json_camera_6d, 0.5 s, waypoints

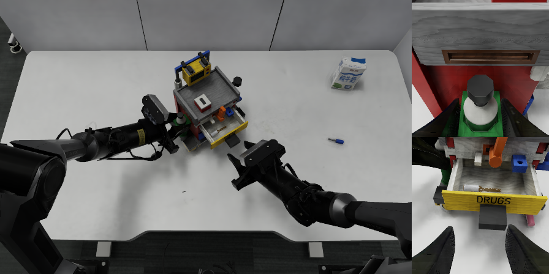R 82 36 777, -53 -43 73, 78 -58 23, 44. L -63 -38 842, 72 -23 66, 56 75 -35, 32. Camera 840, 0 -43 -90
{"right": {"position": [0.082, 0.036, 0.777], "rotation": [-0.330, -0.694, -0.640, 0.782, -0.581, 0.226], "gripper": 0.044}, "left": {"position": [-0.063, -0.038, 0.842], "rotation": [0.410, -0.620, -0.669, 0.563, 0.749, -0.350], "gripper": 0.032}}

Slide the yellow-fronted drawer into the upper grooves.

{"right": {"position": [0.086, 0.028, 0.796], "rotation": [-0.259, -0.722, -0.642, 0.823, -0.513, 0.244], "gripper": 0.045}, "left": {"position": [-0.063, -0.038, 0.842], "rotation": [0.410, -0.621, -0.669, 0.562, 0.749, -0.351], "gripper": 0.000}}
